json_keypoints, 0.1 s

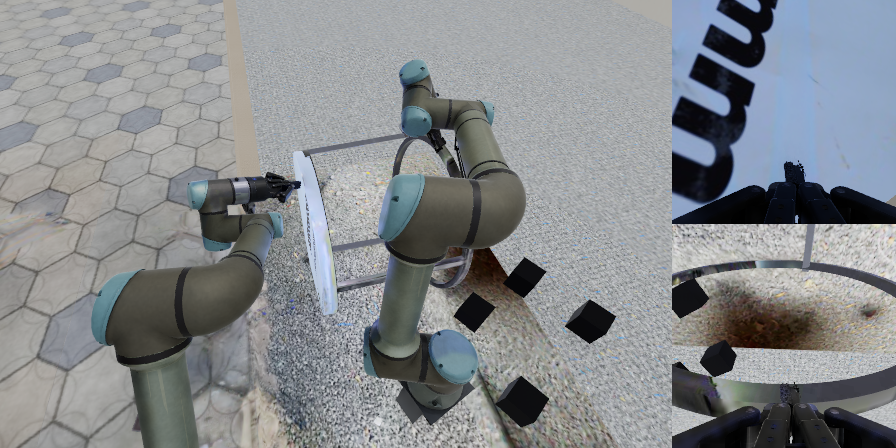R 501 -655 620, -12 -45 -89, 96 -29 2, 1. L 649 -198 572, -1 -94 -35, 100 -1 0, 1. Camera -69 118 1321, 53 -34 -77, -54 -84 0
{"right": {"points": [515.6, -601.4, 726.1, 491.1, -651.8, 619.5, 510.7, -657.8, 619.8]}, "left": {"points": [650.7, -85.4, 613.4, 659.7, -198.1, 571.8, 638.8, -197.8, 571.8]}}

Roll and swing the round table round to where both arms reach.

{"right": {"points": [516.6, -601.7, 727.8, 491.2, -652.7, 621.7, 510.3, -658.8, 622.0]}, "left": {"points": [650.7, -85.4, 613.4, 659.5, -198.1, 571.8, 639.1, -197.8, 571.8]}}
